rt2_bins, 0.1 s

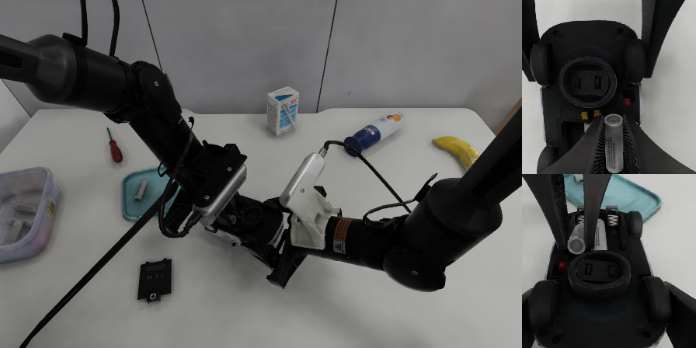R 244 -25 68, 46 74 -49, 87 -48 8, 80. L 255 31 83, -16 -40 -90, -87 49 -7, 13. Camera 3 -15 465, 66 -2 -75, -2 -100 1

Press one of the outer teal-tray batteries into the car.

0 128 128 128 128 128 128 157 129 130 127 130 126 128 255
